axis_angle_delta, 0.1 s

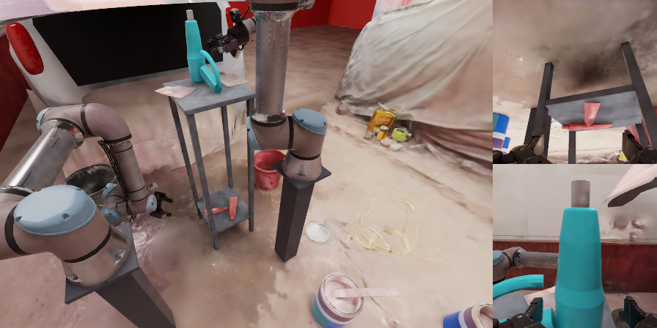R 438 -188 1012, 1 96 -27, 100 0 2, 88. L 392 132 303, -27 -76 -60, 94 -34 0, 87. Camera -452 149 1213, 67 -38 -64, -50 -86 -2

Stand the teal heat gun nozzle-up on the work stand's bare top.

right position: -0.1 -5.4 2.6; rotation: 0.81 0.59 0.04 0.2; gripper: 8.7
left position: 0.0 0.0 0.0
